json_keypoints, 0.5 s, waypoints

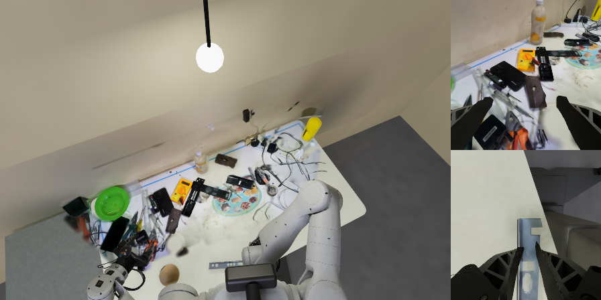R 139 -63 43, 0 0 -100, -100 1 0, 21. L 259 392 166, 75 -34 -57, -40 -92 2, 82. Camera 57 53 1264, 48 -3 -88, -8 -100 -1
{"right": {"points": [139.2, -62.8, 162.9, 159.1, -63.5, 42.8, 118.5, -62.9, 43.0]}, "left": {"points": [169.1, 432.9, 234.8, 238.6, 345.6, 167.5, 279.2, 439.3, 165.3]}}

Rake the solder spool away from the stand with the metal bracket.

{"right": {"points": [140.3, -63.2, 190.3, 150.4, -63.5, 70.3, 130.4, -63.4, 70.3]}}
